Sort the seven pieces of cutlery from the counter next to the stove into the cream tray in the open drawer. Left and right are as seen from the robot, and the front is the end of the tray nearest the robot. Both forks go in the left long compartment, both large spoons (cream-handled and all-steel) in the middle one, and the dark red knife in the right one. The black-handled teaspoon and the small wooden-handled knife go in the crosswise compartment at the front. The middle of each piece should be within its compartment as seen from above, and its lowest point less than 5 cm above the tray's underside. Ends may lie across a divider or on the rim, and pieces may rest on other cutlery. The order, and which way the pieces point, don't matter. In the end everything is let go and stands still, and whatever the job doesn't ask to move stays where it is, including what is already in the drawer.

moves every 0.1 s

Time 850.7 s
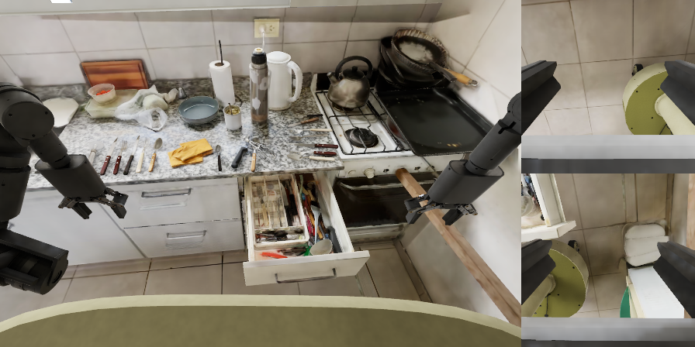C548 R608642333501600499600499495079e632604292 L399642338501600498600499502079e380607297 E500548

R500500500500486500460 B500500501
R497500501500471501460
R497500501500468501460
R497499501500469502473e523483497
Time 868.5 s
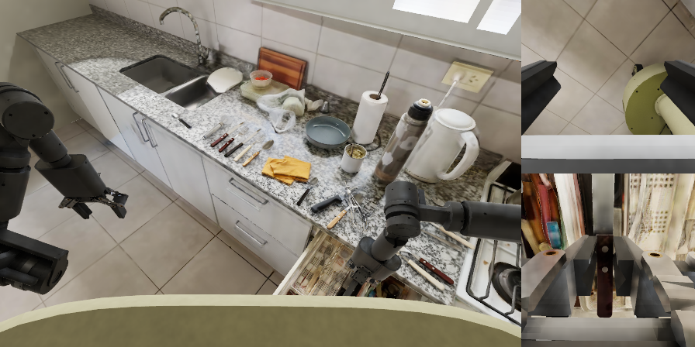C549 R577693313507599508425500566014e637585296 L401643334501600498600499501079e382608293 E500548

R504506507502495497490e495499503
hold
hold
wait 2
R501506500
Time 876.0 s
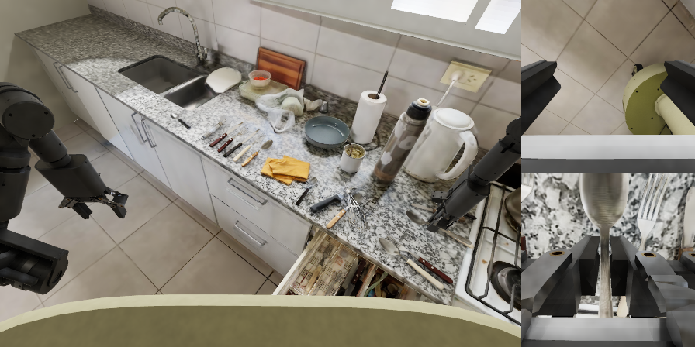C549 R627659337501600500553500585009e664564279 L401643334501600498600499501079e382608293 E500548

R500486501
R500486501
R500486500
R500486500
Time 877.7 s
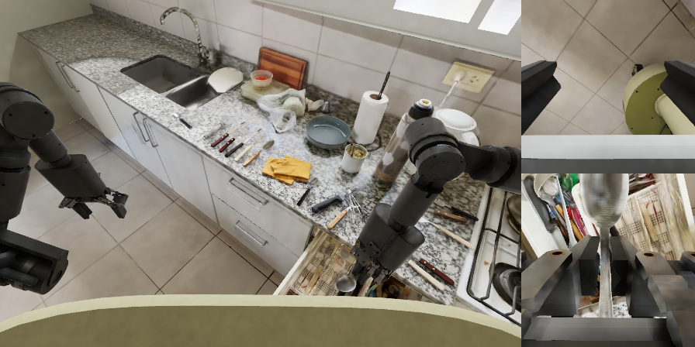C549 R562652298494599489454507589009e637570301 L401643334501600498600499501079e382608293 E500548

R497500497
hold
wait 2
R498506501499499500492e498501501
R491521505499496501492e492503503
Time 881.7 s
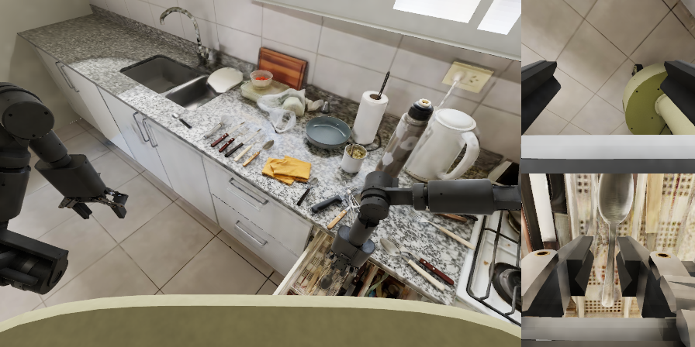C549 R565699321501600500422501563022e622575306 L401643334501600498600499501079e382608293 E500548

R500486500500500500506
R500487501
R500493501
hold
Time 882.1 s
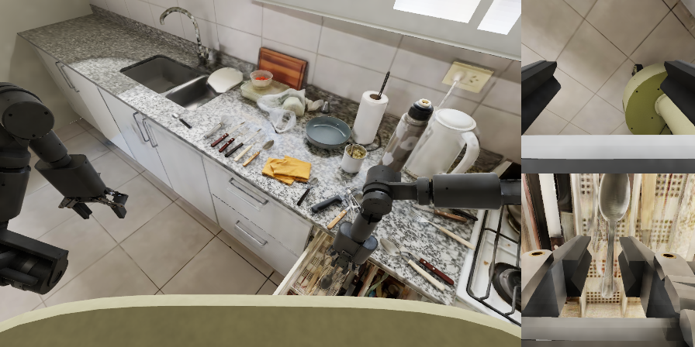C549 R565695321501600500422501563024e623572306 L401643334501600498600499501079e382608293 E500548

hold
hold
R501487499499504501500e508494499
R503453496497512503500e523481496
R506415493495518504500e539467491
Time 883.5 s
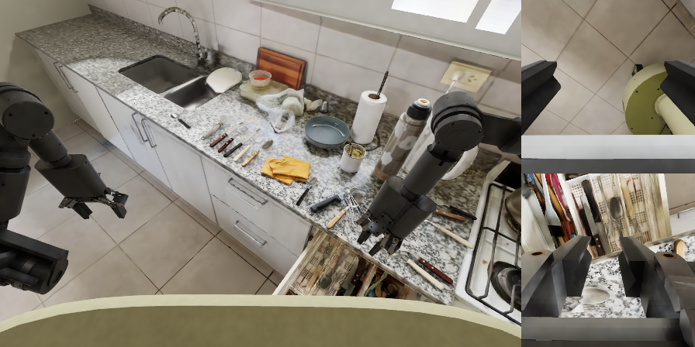C549 R571647316492600495447499585024e645555297 L401643334501600498600499501079e382608293 E500548

R536508538500530500500e521510486
R577517559500553498500e537517471
R618524560499566496500e545519460
R644527540498568494500e544515454
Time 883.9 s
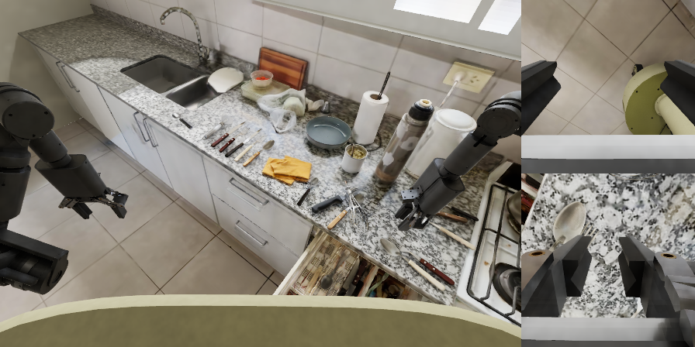C549 R610655338495600501527500596024e659561285 L401643334501600498600499501079e382608293 E500548

R638523513497559493500e535509458
R593513498498537495500e521504472
R535504496499513498500e508501489
R506501499
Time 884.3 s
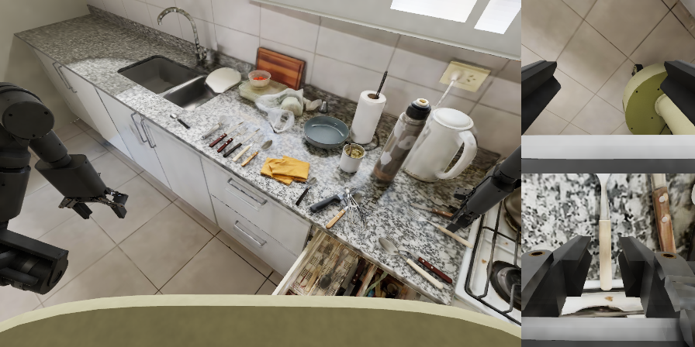C549 R643660338501600500567500574024e667563274 L401643334501600498600499501079e382608293 E500548

hold
hold
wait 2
R499506500500499500506
R499512501500499500506
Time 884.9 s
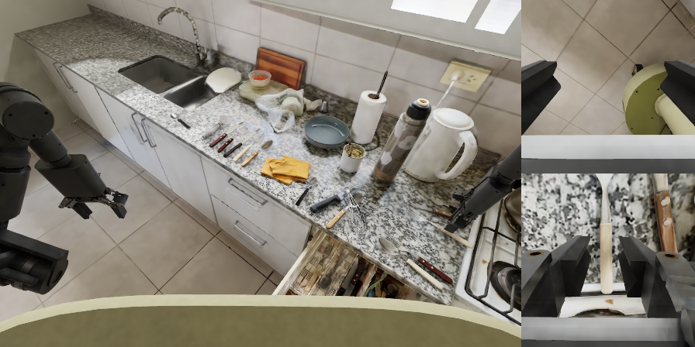C549 R642661338501600499567500575027e667564274 L401643334501600498600499501079e382608293 E500548

R499514501500499500505
R498514501
R499510501500499500500
R500510500
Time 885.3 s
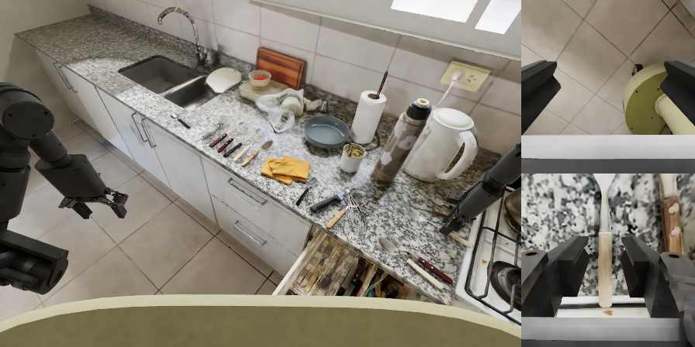C549 R642666339500600500566500575028e666566275 L401643334501600498600499501079e382608293 E500548

R500512500
R500510500
R500507500
R500504500500499500472
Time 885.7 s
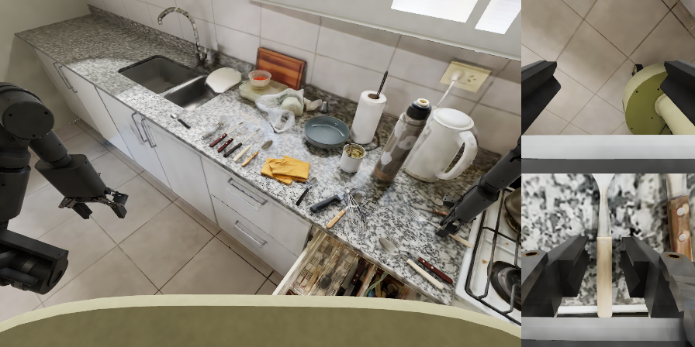C549 R641670339500600500565500576023e666567276 L401643334501600498600499501079e382608293 E500548

R500501500500499500472
R500500500500500500482
R500500500500500500489
R500500500500500500489
R500500500500500500489
R500494500
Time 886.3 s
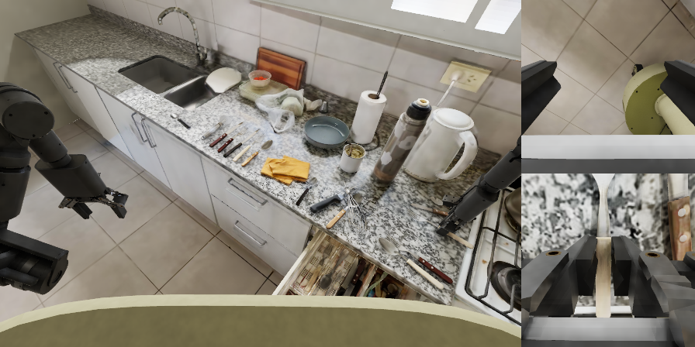C549 R641670339500600500565500576012e666567276 L401643334501600498600499501079e382608293 E500548

R500488500
R500486500
R500486500
R501486500
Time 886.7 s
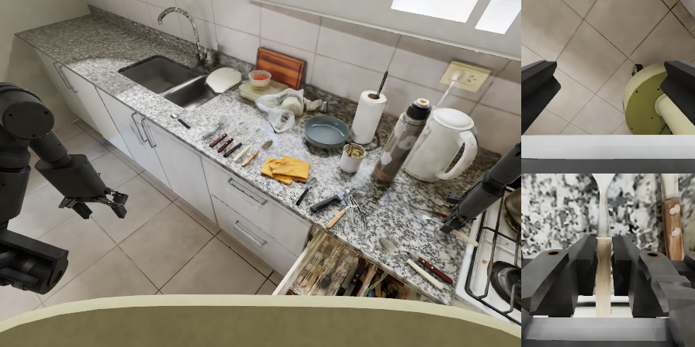C549 R641664339501600500564500577012e666565275 L401643334501600498600499501079e382608293 E500548

R501486500
R500487501
R500487501
R500486500
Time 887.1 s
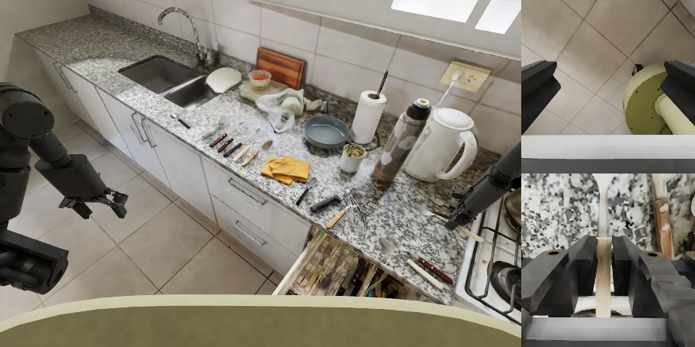C549 R642659339501600499564500577012e667563275 L401643334501600498600499501079e382608293 E500548

R500486500
R500486500
R500486500
R500486501
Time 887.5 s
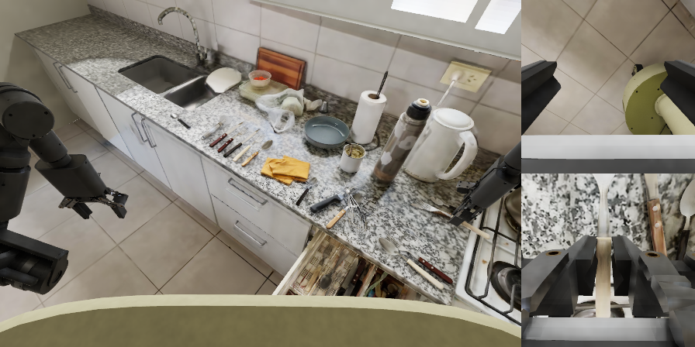C549 R642653339501600499564500577012e667561275 L401643334501600498600499501079e382608293 E500548

R500487501
R500493500
hold
hold
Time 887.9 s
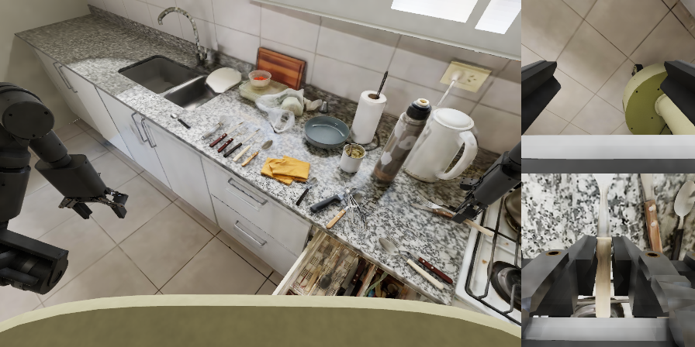C549 R642650339501600499564500577012e666560276 L401643334501600498600499501079e382608293 E500548

hold
R488501502500496500490e497501505
R457504505501484499490e487504517
R418506504503469498490e475508531
R387506496506457498490e462511540
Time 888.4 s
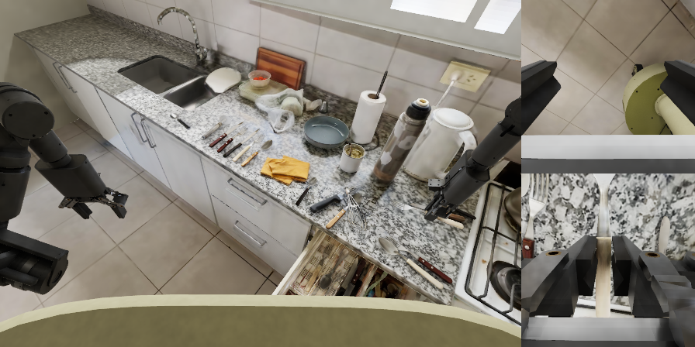C549 R616651341502600504536495593012e659562284 L401643334501600498600499501079e382608293 E500548

R369503483508450499490e452512544
R364499466509448501490e444513542
R372495451509449503490e442512536
R392492443509455505490e446510527
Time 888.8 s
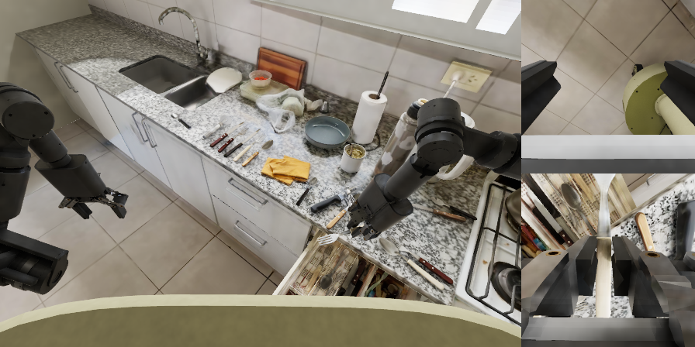C549 R566650329494599515470484594012e639566300 L401643334501600498600499501079e382608293 E500548

R421491448507466505490e457507518
R454494466504479503490e473504510
R484498487502492501490e490502503
R498500498
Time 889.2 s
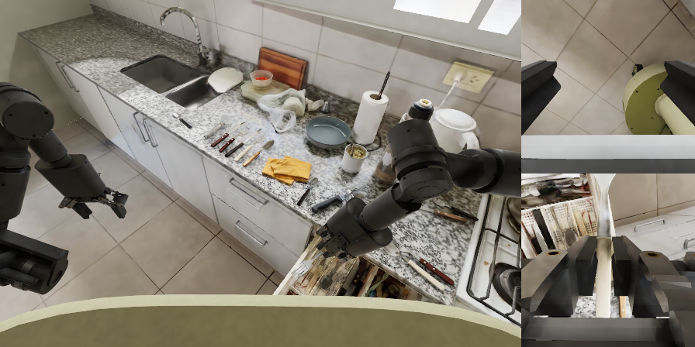C549 R543648314483597518441475577012e627569305 L401643334501600498600499501079e382608293 E500548

hold
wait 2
R497508503500499502490e504507497
R492528511502496505490e511525491
R491551517504493507490e518543481
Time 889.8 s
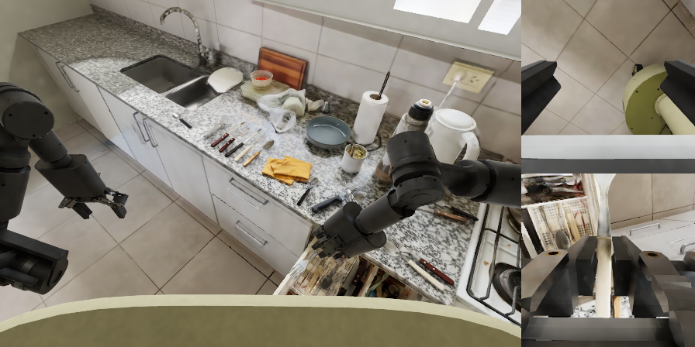C549 R540656318478595520438470573012e630576302 L401643334501600498600499501079e382608293 E500548

R496568516506491507490e523552472
R505573509508490505490e524551466
R511564500507490502490e520541467
R510541496504493500490e512524478
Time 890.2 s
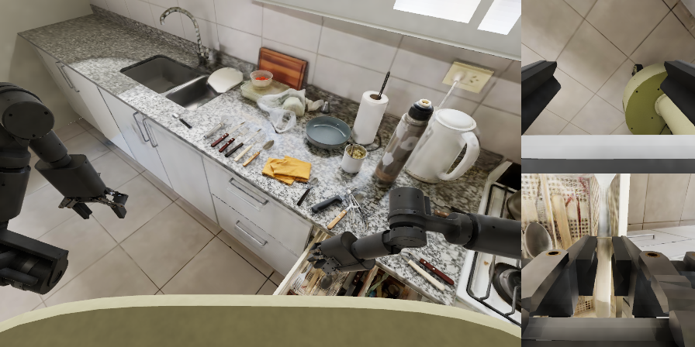C549 R543684320470592525430461559012e638594290 L401643334501600498600499501079e382608293 E500548

R504515497e504508492
R501502499
hold
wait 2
R501505503
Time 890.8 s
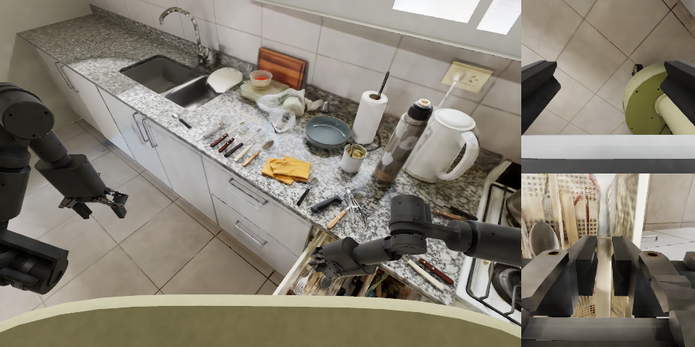C549 R544687320469592525429460558012e639596288 L401643334501600498600499501079e382608293 E500548

R504510506
R505511507
R505511507
R503507505
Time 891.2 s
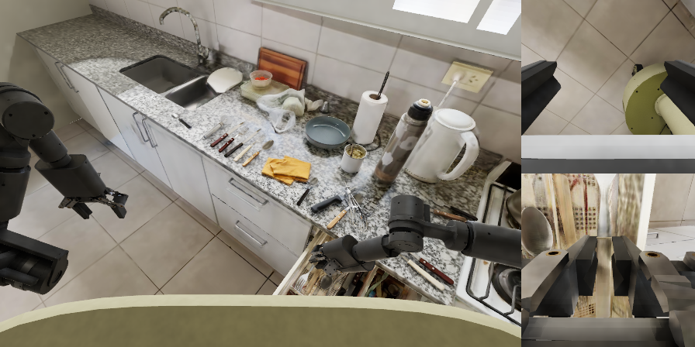C549 R545690323469591526429460557012e640597287 L401643334501600498600499501079e382608293 E500548

R503507505
R504510506
R505511507
R505511507
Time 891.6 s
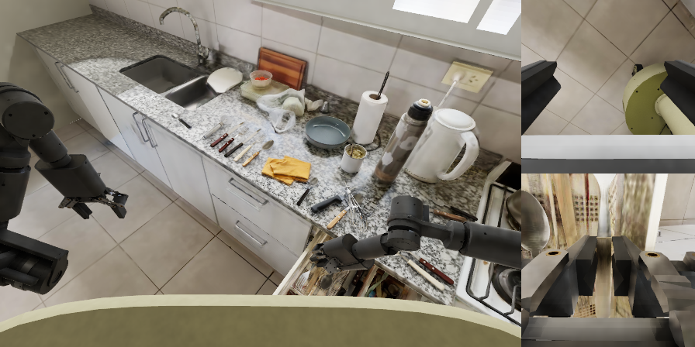C549 R547695326469591526429460557012e640598287 L401643334501600498600499501079e382608293 E500548

R504511506
R504511506
R505511506
R505510506
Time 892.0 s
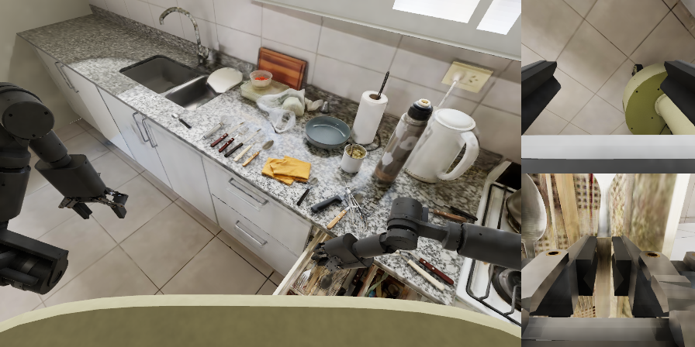C549 R549699329469591526429460557012e640599286 L401643334501600498600499501079e382608293 E500548

R503510505
R502510503
R501507501
R501505501
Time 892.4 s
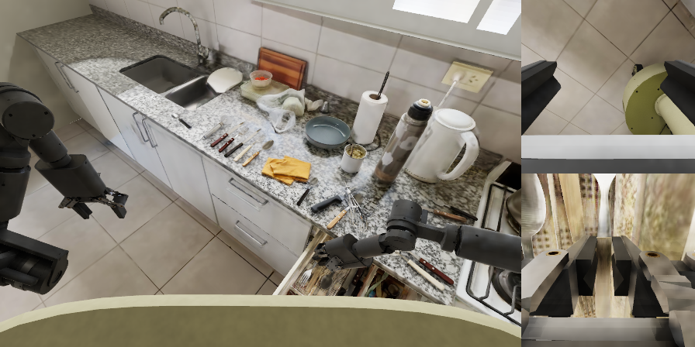C549 R551703331469592526429460558012e640600285 L401643334501600498600499501079e382608293 E500548

R500503501500500500514
R500501500500501500509
R500500500500500500508
hold
